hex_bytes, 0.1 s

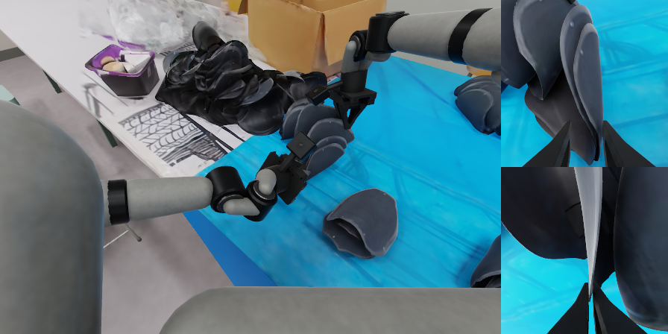R 248 383 516, 9 97 -23, -23 25 94, 4. L 122 426 396, 68 40 61, 60 17 -78, 26. Base. Camera 483, 0 72 69, 100 0 0

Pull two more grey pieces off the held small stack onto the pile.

800800800800800800FFF7B484181F7E77E47D4B72800800800
